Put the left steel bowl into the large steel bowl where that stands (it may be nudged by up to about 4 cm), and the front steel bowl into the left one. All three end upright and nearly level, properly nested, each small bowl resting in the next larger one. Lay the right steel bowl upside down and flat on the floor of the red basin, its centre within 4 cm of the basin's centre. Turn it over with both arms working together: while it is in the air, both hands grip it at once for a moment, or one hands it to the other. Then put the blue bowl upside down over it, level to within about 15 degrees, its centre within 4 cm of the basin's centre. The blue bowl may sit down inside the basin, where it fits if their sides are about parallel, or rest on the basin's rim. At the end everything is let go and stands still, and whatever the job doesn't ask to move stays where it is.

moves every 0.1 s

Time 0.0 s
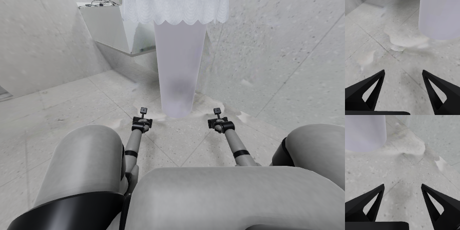C546 R585656385514566574597477502089e575603268 L442655385485565575598522500089e455603268

R500493500e500493500 L500493500e500493500
R501485501e500486500 L501486500e501486500
R501479501e500480500 L500480500e501480500
R500477500e500478500 L501479500e500478500
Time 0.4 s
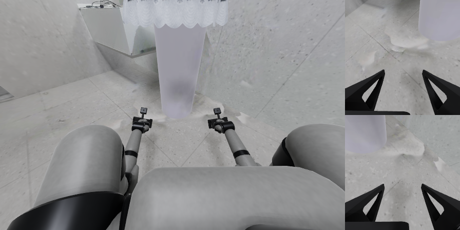C546 R585656385514566574597477502089e575603268 L442655385485565575598522500089e455603267

R500478500e500478500 L501478500e500478500
R501477500e500478500 L501478500e501478500
R501477500e500478500 L500478500e501478500
R500477500e500478500 L500478500e500478500
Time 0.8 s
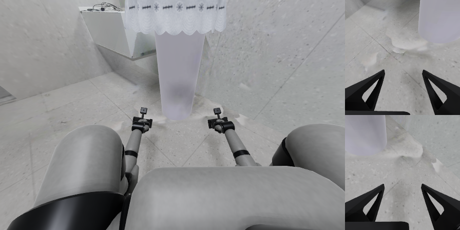C546 R585656385514566574597477502089e575603268 L442655385485565575598522500089e455603267

R500477500e500477500 L501478500e500478500
R501477501e500477500 L501478500e501478500
R501477501e500477500 L501477500e501478500
R501477500e500478500 L501478500e500478500
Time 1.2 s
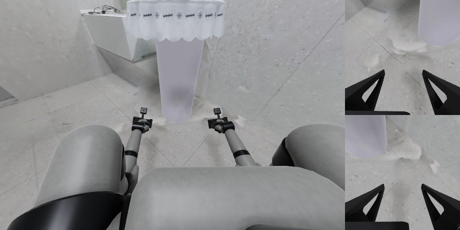C546 R585656385514566574597477502089e575603268 L442655385485565575598522500089e455603267

R500478500e500478500 L501478500e500478500
R500477500e500478500 L500478500e501478500
R501477500e500477500 L500478499e501478500
R501477500e500477500 L501478499e501478500
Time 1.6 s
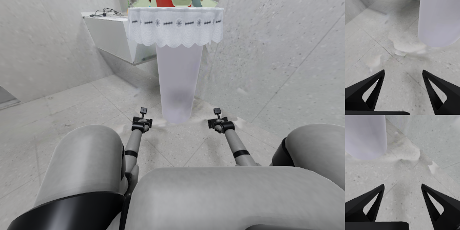C546 R585656385514566574597477502089e575603268 L442655385485565575598522500089e455603267

R500477501e500477500 L501478500e500478500
R500477501e500478500 L501477501e500478500
R501477500e500478500 L501478500e500478500
R501477500e500478500 L500478500e500478500
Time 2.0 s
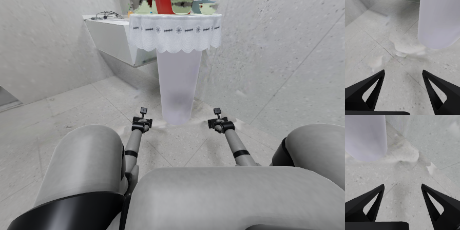C546 R585656385514566574597477502089e575603268 L442655385485565575598522500089e455603267

R501477500e500477500 L500478500e501478500
R501477500e500477500 L501478500e501478500
R501477500e500477500 L501478500e500478500
R500477500e500478500 L501478500e500478500
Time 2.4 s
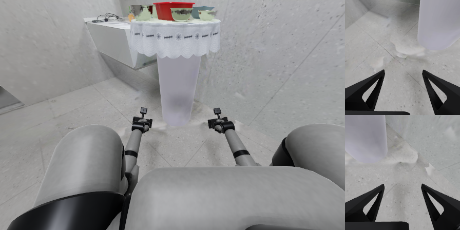C546 R585656385514566574597477502089e575603268 L442655385485565575598522500089e455603267

R500478500e500478500 L500478500e500478500
R501477500e500477500 L500478500e501478500
R501477500e500477500 L501478500e501478500
R501477500e500477500 L501477500e500478500
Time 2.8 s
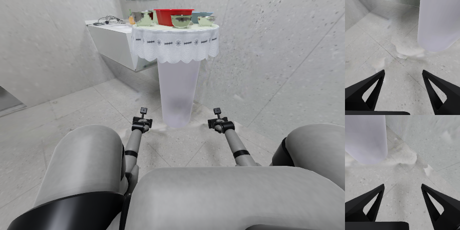C546 R585656385514566574597477502089e575603268 L442655385485565575598522500089e455603267

R501478500e500478500 L501477500e500478500
R501477500e500478500 L501478500e500478500
R500477500e500478500 L500478500e501478500
R500478500e500477500 L500478499e501478500
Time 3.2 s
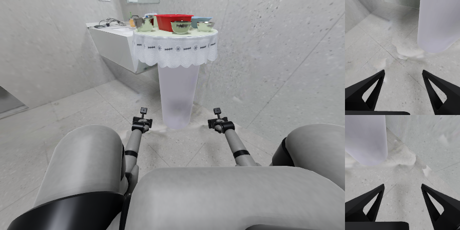C546 R585656385514566574597477502089e575603268 L442655385485565575598522500089e455603267

R500477501e500477500 L501478500e501478500
R500477501e500478500 L501478500e500478500
R500477500e500478500 L501478500e500478500
R500478500e500478500 L501478500e501478500
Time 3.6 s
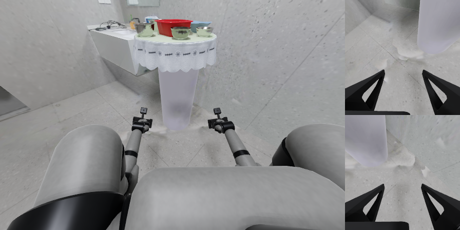C546 R585656385514566574597477502089e575603268 L442655385485565575598522500089e455603267

R501477500e500477500 L500478500e501478500
R501477500e500478500 L501478500e500478500
R500477500e500478500 L501478500e500478500
R500478500e500478500 L500478500e500478500
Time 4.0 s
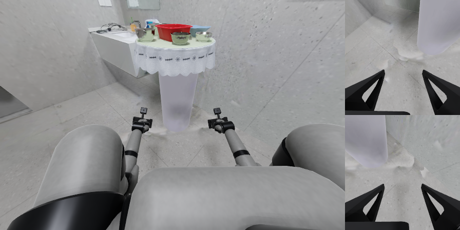C546 R585656385514566574597477502089e575603268 L442655385485565575598522500089e455603267

R500477501e500477500 L500478500e501478500
R501477500e500477500 L501478500e501478500
R501477500e500477500 L501478500e500478500
R500477500e500478500 L501478500e500478500
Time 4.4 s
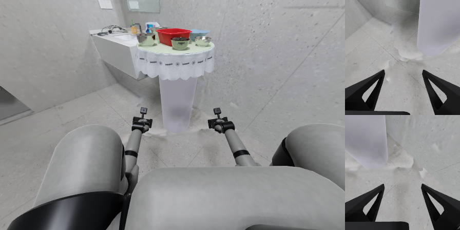C546 R585656385514566574597477502089e575603268 L442655385485565575598522500089e455603267

R500477500e500478500 L501477500e500478500
R501477500e500477500 L501477500e501478500
R500477501e500477500 L500478500e501478500
R500478500e500477500 L500478500e500478500
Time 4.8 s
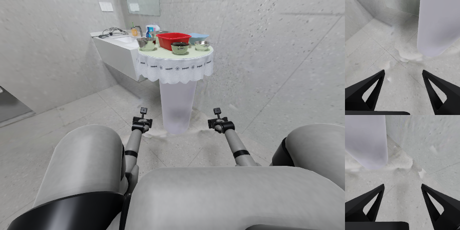C546 R585656385514566574597477502089e575603268 L442655385485565575598522500089e455603267

R500477500e500478500 L501478500e500478500
R501477500e500478500 L501478500e500478500
R501477500e500477500 L500478500e501478500
R500478500e500477500 L500478499e501478499
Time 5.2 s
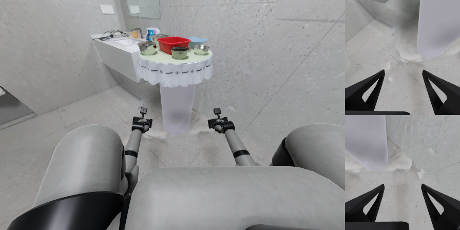C546 R585656385514566574597477502089e575603268 L442655385485565575598522500089e455603267

R500478500e500477500 L501478499e500478499
R501477501e500478500 L501478500e500478500
R501476501e500478500 L501478500e501478500
R500477501e500478500 L500478500e500478500
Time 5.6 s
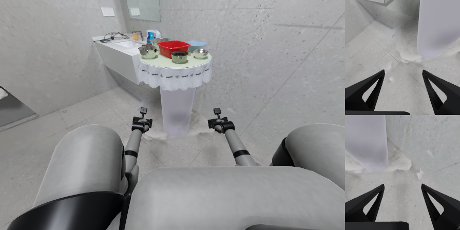C546 R585656385514566574597477502089e575603268 L442655385485565575598522500089e455603267

R500477500e500478500 L500478500e500478500
R500483500e500484500 L501484500e501484500
R500490500e500490500 L501491500e501491500
R500496500e500495500 L500496500e500496500
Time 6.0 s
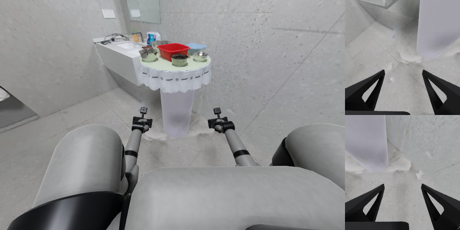C546 R585656385514566574597477502089e575603268 L443655385485564575598522500089e455603267

R501498500e500497500 Le500497500
Re500497500 Le501498500
Re500497500 Le501498500
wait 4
R500492500e500492500 L501492500e500492500
R500485500e500485500 L501485500e500485500
R500480500e500480500 L500480500e500480500
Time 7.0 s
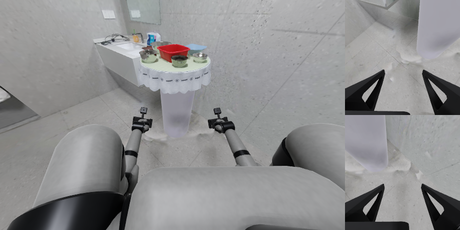C546 R585656385514566574597477502089e575603268 L443655385486565575598522500089e455603267

R500478500e500478500 L500478500e500478500
R500478500e500478500 L500477500e501478500
R500478500e500477500 L500477500e500478500
R500478500e500478500 L500478500e500477500
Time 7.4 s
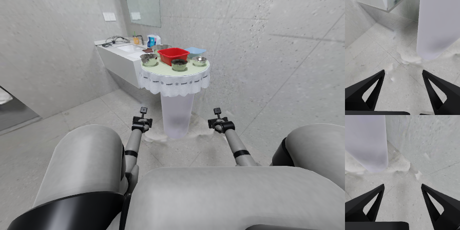C546 R585656385514566574597477502089e575603268 L443654385486564575598522500089e455603267

R500478500e500478500 L499478500e500477500
R500478500e500478500 L500478500e500478500
R500478500e500478500 L500479500e500478500
R500478500e500478500 L500479500e500478500
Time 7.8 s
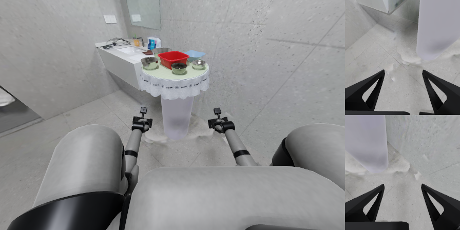C546 R585656385514566574597477502089e575603268 L443654385486564575598522500089e455603267

R500478500e500477500 L500479499e500477500
R500477500e500477500 L500478499e500477500
R500477500e500477500 L499478500e500477500
R500478500e500478500 L499478500e500478500
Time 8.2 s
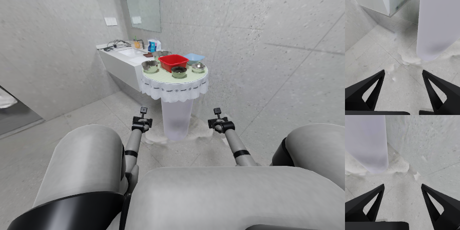C546 R585656385514566574597477502089e575603268 L443654385486564575598522500089e455603267

R500478500e500478500 L500479500e500478500
R500478500e500478500 L500479500e500478500
R500478500e500478500 L500479500e500478500
R500478500e500478500 L500479500e500478500
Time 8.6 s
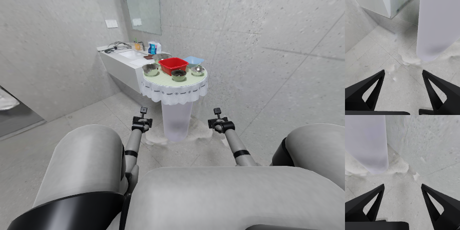C546 R585656385514566573597477502089e575603268 L443654385486564575598522500089e455603267

R500478500e500477500 L500478500e500478500
R500477500e500477500 L500478500e500477500
R500477500e500477500 L499479499e500477500
R500477500e500478500 L499478500e500478500
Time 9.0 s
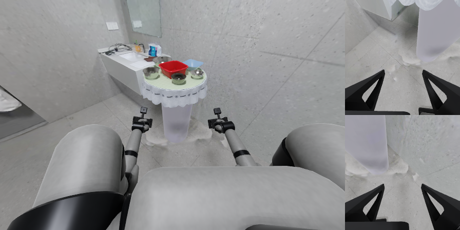C546 R585656385514566573597477502089e575603268 L443654385486564575598522500089e455603267

R500478500e500478500 L500478500e500478500
R500478500e500478500 L500479500e500478500
R500478500e500478500 L500479499e500478500
R500478500e500478500 L500478500e500478500
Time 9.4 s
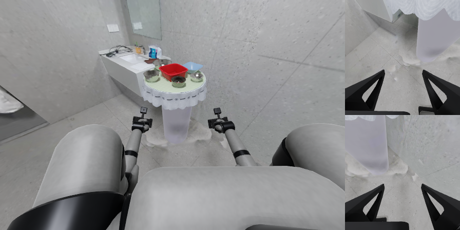C546 R585656385514566573597477502089e576603268 L443654385486564575598522500089e455604267

R500483500e500482500 L500483500e500482500
R500489500e500489500 L500490500e501489500
R501495500e499494500 L499497499e501494500
Re499496500 Le501496500
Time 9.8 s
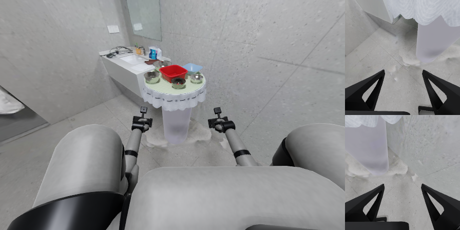C546 R585655385514566574597477502089e576603268 L443654386486564575598521500089e455603267

Re499496500 Le501496500
Re499496500 Le501496501
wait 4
R500494498499498499460 L500494498499502501460
R499489496498495498460 L501489496498505502460
R496477492496489497460 L503476492496511504461
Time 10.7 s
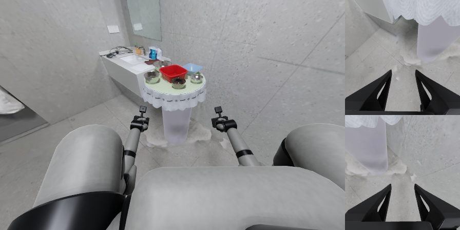C546 R586651384513567573597475506047e580602267 L442650384487566574597524496048e451602266

R492470488494485496481 L507469488494515504481
R494460485493481494500 L506460485492518506500
R494458483491479493500 L505457483491520507500
R494453483491479492500 L506454482491522508500
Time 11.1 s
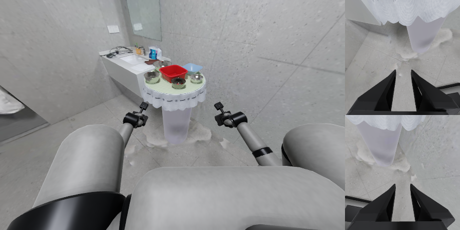C546 R583637378500575566589471534035e595593265 L446637377500574567591528469035e437595263

R494450485492479492500 L504450484492522508500
R494452484492478493500 L504453483492522508500
R495454483491478492500 L504455482491521508500
R496454483491479492500 L504454482491521509500
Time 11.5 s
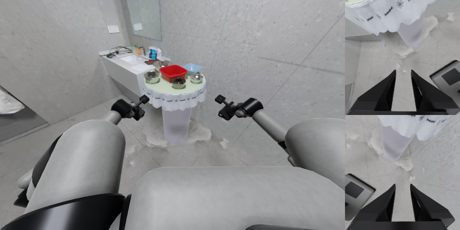C546 R579619371489583555572469562035e611575266 L449619370511582556574531440035e420576264

R494452483491479492500 L505452483491521509500
R496452483492479492500 L504451483491521508500
R494452484492478492500 L504451483492521508500
R492451485492477493500 L504451483492521508500
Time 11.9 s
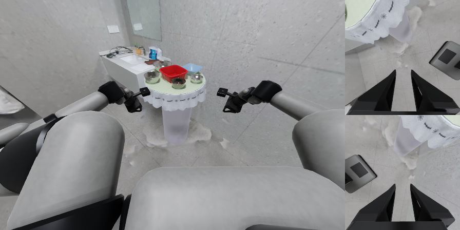C546 R577602363484591539548473583035e619551268 L451601363516590541549528418035e411553265

R491450485493477493500 L506453482491521508500
R493448486494478492500 L505451482492521508500
R493451484493478492500e499450495 L505450483493521508500e500447494
R493455486493479493500e497459495 L504455485493519507500e502456495
